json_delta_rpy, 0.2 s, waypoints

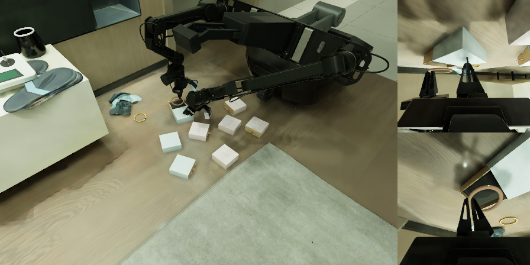R 208 -304 62, -5 -10 -99, 88 46 -8, 7. L 268 -190 51, 33 -55 -77, 85 53 -1, 0. Camera 862 617 948, -45 -52 -73, -76 65 0

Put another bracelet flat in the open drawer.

{"right": {"position": {"x": 0.1, "y": -2.5, "z": -0.1}, "rotation": {"roll": 0.0, "pitch": -0.2, "yaw": -0.2}, "grip": 0.00}, "left": {"rotation": {"roll": 0.1, "pitch": 0.0, "yaw": 0.1}}}
